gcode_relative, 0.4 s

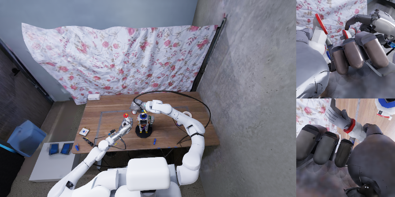R 523 71 387, 45 -5 -89, -55 -80 -24, 25, tips -44 -138 235, -45 -175 240, -20 -140 138, -1 -142 133, 16 -149 128. L 484 157 320, 98 13 15, 6 -93 37, 28, tips -84 144 212, -85 186 218, -43 152 124, -25 150 119, -8 162 111. Camera -118 13 1284, 65 -4 -76, -6 -100 1

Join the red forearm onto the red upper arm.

T1 G91 G1 X-3.9 Y36.8 Z9.2 A-2.4 B-0.4 C6.1 S0.0
T2 G91 G1 X0.3 Y-0.2 Z0.5 A0.0 B0.0 C0.0 S0.0
